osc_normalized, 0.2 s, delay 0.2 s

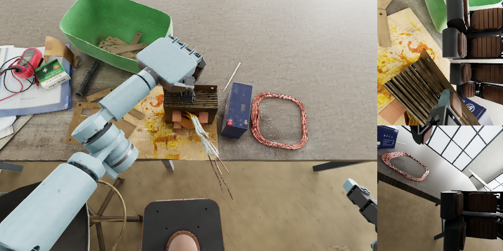R 277 -422 177, 80 0 -60, 0 100 0, 145, tips -79 -43 124, -125 -204 91, -101 -217 86, -14 -82 62, 5 -92 53. L 570 -42 132, -6 0 -100, 94 -33 -6, 0, tips -70 85 97, -66 99 99, -37 87 75, -12 83 62, 8 92 54. Camera 282 -20 562, 36 -4 -93, -4 -100 2

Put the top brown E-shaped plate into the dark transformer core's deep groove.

[0.000, 0.000, 0.000, 0.000, 0.000, 0.000, -1.00, 0.000, 0.000, 0.000, 0.000, 0.000, 0.000, 0.000, 0.000, 0.000, 0.000, 0.000, 0.000, 0.000, 0.000, 0.000, 0.000, -0.012, -0.005, 0.026, -0.033, 0.000, 1.00, 0.000, 0.000, 0.000, 0.000, 0.000, 0.000, 0.000, 0.000, 0.000, 0.000, 0.000, 0.000, 0.000, 0.000, 0.000]
